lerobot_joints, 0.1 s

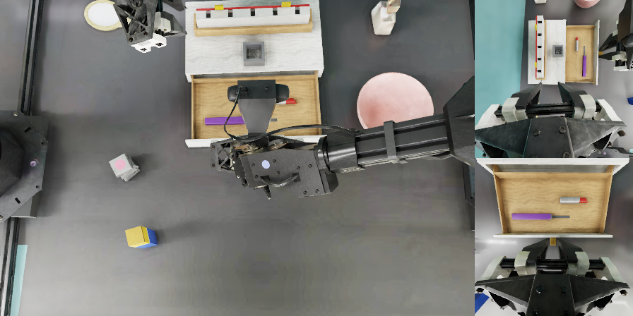R joints 4 31 2 -25 61 105, 43 -10 28, 38 1 -93, 4 -100 0, 13. L joints 39 -2 27 -18 39 47, 229 120 148, 12 -47 -88, -99 -10 -8, 39. Camera -164 -9 804, 23 4 -97, 3 -100 -4
{"right_j1.pos": 4.2, "right_j2.pos": 31.2, "right_j3.pos": 1.7, "right_j4.pos": -25.2, "right_j5.pos": 60.7, "right_j6.pos": 105.2, "right_grip.pos": 20, "left_j1.pos": 38.9, "left_j2.pos": -1.6, "left_j3.pos": 27.3, "left_j4.pos": -18.4, "left_j5.pos": 39.3, "left_j6.pos": 46.5, "left_grip.pos": 59}

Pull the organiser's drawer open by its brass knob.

{"right_j1.pos": 4.6, "right_j2.pos": 30.8, "right_j3.pos": 2.0, "right_j4.pos": -24.6, "right_j5.pos": 60.3, "right_j6.pos": 104.6, "right_grip.pos": 8, "left_j1.pos": 41.6, "left_j2.pos": 3.5, "left_j3.pos": 21.0, "left_j4.pos": -19.8, "left_j5.pos": 43.8, "left_j6.pos": 49.9, "left_grip.pos": 58}
